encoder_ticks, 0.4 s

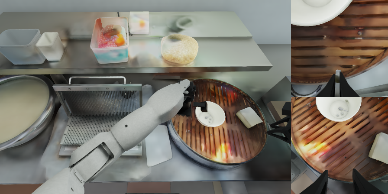R joints -24 -108 59 122 -65 -19 20, 379 -437 315, 36 36 -86, 70 -71 -1, 35. L joints 34 9 -54 -86 -54 43 93, 513 -131 194, 0 -17 -99, -98 19 -4, 6. Torso joints -135. Base. Camera 161 59 849, 57 0 -82, 1 -100 0
1777,821,2722,3434,1309,1835,2276,35,2436,2151,1428,1066,1430,2533,3101,6,-135,0,0,2048

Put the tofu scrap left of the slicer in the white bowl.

1777,821,2722,3434,1309,1835,2276,36,2486,2094,1397,1146,1453,2515,3098,3,-135,0,0,2048
